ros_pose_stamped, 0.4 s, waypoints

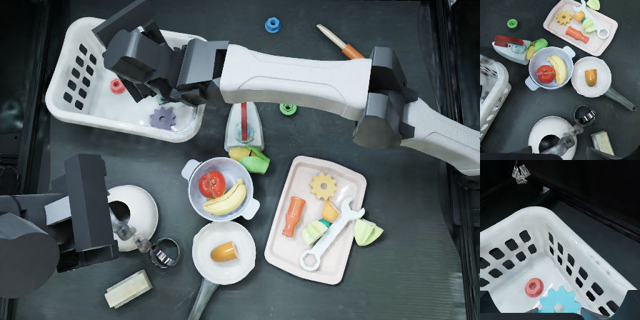R 195 173 72, 58 55 -60, 65 -76 -8, 49. L -86 184 199, 13 -55 -82, -98 -21 -1, 67. Camera -118 -10 718, 21 0 -98, -2 -100 -1
right_pose: {position: {x: 0.1949, y: 0.1727, z: 0.0723}, orientation: {x: -0.845, y: -0.294, z: -0.406, w: 0.187}}
right_gripper: {position: 0.0493}
left_pose: {position: {x: -0.0859, y: 0.1838, z: 0.1990}, orientation: {x: 0.741, y: -0.602, z: 0.234, w: 0.182}}
left_gripper: {position: 0.0667}

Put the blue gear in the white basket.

right_pose: {position: {x: 0.2000, y: 0.1748, z: 0.0382}, orientation: {x: -0.849, y: -0.255, z: -0.436, w: 0.154}}
right_gripper: {position: 0.0220}
left_pose: {position: {x: -0.0849, y: 0.1828, z: 0.2011}, orientation: {x: 0.744, y: -0.596, z: 0.239, w: 0.185}}
left_gripper: {position: 0.0666}
